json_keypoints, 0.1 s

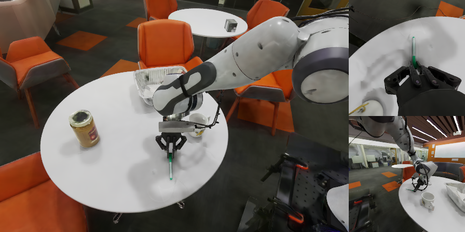R 608 76 16, -26 39 -88, 83 56 1, 18. Camera 410 472 707, 31 -63 -71, -86 -51 7
{"arm": {"points": [639.4, 29.1, 121.7, 592.8, 65.8, 15.7, 624.0, 86.8, 15.9]}}

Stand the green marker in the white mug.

{"arm": {"points": [634.0, 30.3, 183.5, 598.4, 61.7, 72.8, 616.3, 71.5, 71.8]}}
